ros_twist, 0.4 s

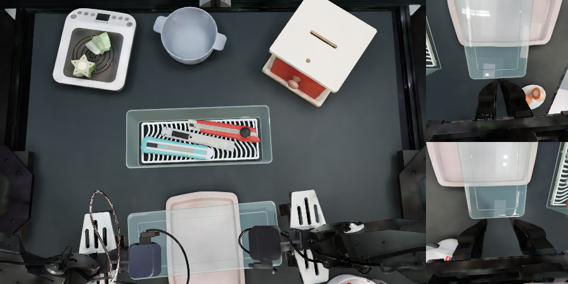R -69 -134 36, -2 27 -96, 99 10 1, 53. L -97 176 41, 5 -22 -97, -99 -10 -3, 0. Camera -1 -1 697, 16 1 -99, 0 -100 -1

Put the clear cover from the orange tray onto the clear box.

right_twist: {linear: {x: -0.001, y: 0.000, z: -0.001}, angular: {x: 0.00, y: 0.00, z: -0.01}}
right_gripper: {position: 0.054}
left_twist: {linear: {x: 0.000, y: 0.001, z: 0.000}, angular: {x: 0.00, y: 0.00, z: 0.00}}
left_gripper: {position: 0.000}
